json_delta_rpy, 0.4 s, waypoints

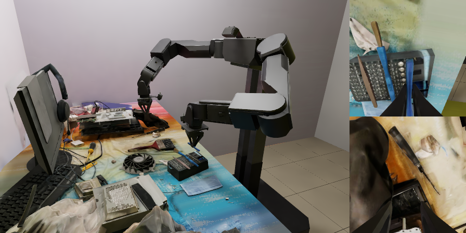R 455 -280 127, -3 9 -100, 45 89 7, 37. L 345 153 100, 2 -8 -100, -99 -16 -1, 8. Camera 719 936 548, -32 -88 -34, -94 34 0

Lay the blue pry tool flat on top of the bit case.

{"right": {"position": {"x": -30.4, "y": 23.3, "z": -19.1}, "rotation": {"roll": -4.3, "pitch": 1.4, "yaw": 17.3}, "grip": 0.39}, "left": {"position": {"x": -12.1, "y": 21.2, "z": -4.1}, "rotation": {"roll": -0.3, "pitch": 0.7, "yaw": 5.8}, "grip": 0.00}}
